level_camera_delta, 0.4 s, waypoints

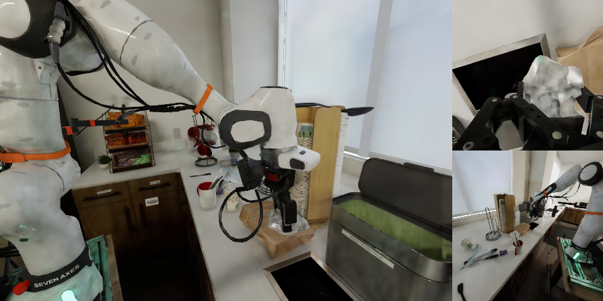R 134 325 429, 8 100 1, -3 -1 100, 70. Camera 512, -2 27 96, 100 6 0

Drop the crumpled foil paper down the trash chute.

R560620420498495497460
